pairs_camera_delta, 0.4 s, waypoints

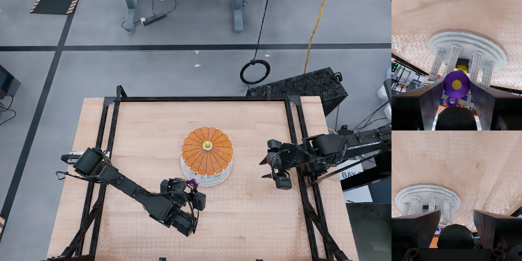R 261 151 900, -58 41 71, 4 88 -48, 47. L -15 212 915, 47 -32 82, -88 -23 42, 37. Camera 1040, -2 -41 -91

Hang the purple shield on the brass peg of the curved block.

R: grip=+1 | L: position x=+2 y=-6 z=+6 rotation rx=+1.5 ry=-0.5 rz=-1.2 grip=-37
